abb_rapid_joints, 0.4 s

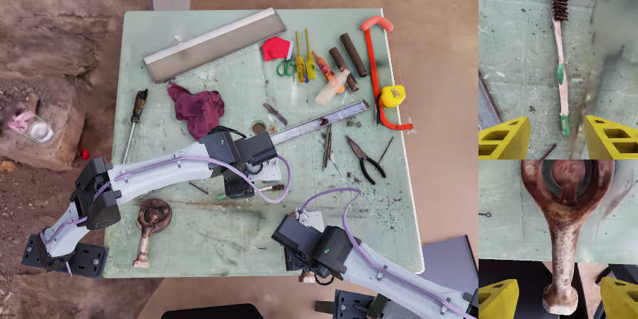R joints 67 78 55 -65 4 52, 98 -199 103, 7 1 -100, 26 -97 1, 59. L joints -58 132 120 -68 3 14, 250 -21 92, 5 -18 -98, -95 -31 1, 41. Camera -15 -58 1051, 32 6 -95, 17 -98 0
T_ROB_R: MoveAbsJ [66.7,77.6,55.2,-65.1,3.7,51.5], vmax, fine, tool0;
T_ROB_R: g_MoveTo 58.8;
T_ROB_L: MoveAbsJ [-58.2,131.6,119.6,-67.8,3.0,13.5], vmax, fine, tool0;
T_ROB_L: g_MoveTo 40.5;

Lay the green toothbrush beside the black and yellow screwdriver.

T_ROB_R: MoveAbsJ [66.6,76.1,55.5,-65.1,6.3,55.7], vmax, fine, tool0;
T_ROB_R: g_MoveTo 60.1;
T_ROB_L: MoveAbsJ [-58.8,133.8,121.3,-69.8,1.9,12.3], vmax, fine, tool0;
T_ROB_L: g_MoveTo 39.8;
